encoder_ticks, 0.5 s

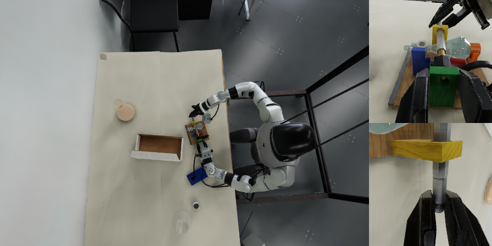R joints -23 -63 26 9 -23 -6 25, 348 -234 32, 73 26 -63, 63 11 77, 9. L joints -46 15 -46 46 -36 -21 -40, 314 -85 38, 18 -98 -10, -98 -18 1, 24. Camera 417 89 1143, -2 -25 -97, -100 10 0
1791,1331,2341,2151,1787,1982,2337,9,1526,2217,1522,2573,1643,1804,1590,24

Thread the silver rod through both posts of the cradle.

1803,1348,2347,2083,1772,2038,2350,0,1526,2217,1522,2573,1643,1804,1591,12
